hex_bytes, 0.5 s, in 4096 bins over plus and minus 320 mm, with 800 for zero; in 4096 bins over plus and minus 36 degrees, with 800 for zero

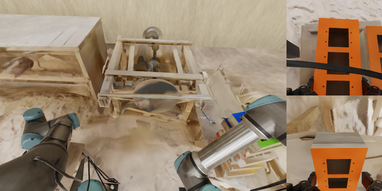R 769 842 492, -52 85 10, -20 0 -98, 87. L -518 826 288, -5 97 -26, -98 0 19, 82. Camera 896, 1 73 68, 100 -1 0

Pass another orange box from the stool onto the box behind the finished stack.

79C7F676780080080000082E7FF7558028007EE340
